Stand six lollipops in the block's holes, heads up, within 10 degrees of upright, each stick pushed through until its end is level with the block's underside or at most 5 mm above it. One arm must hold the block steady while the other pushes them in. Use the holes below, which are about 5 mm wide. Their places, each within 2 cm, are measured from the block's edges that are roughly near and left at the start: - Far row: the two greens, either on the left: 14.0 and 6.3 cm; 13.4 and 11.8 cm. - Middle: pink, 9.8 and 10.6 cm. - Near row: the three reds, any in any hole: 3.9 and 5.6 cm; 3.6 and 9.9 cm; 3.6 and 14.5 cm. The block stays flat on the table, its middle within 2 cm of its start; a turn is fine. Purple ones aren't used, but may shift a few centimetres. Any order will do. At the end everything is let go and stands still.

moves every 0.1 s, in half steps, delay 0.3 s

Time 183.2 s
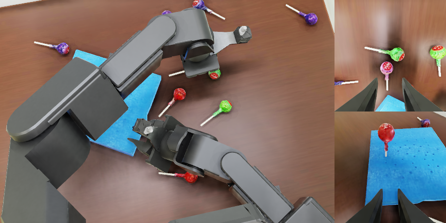C576 R480756298424556533539499592023e580731237 L516750334511599501524498403037e447687289

R503504503 L501494506
R503502503 L501496504
R503504503 L499496506
R504502501 L499498504
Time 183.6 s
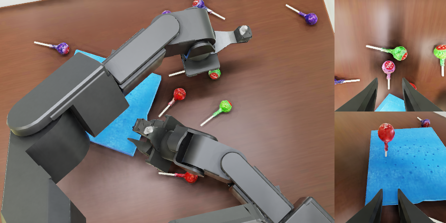C576 R480756298424556533539499592023e580731237 L515749335509600502524499403037e448685290

R503502503
R503502503
R503502503
R504502501
R503502503
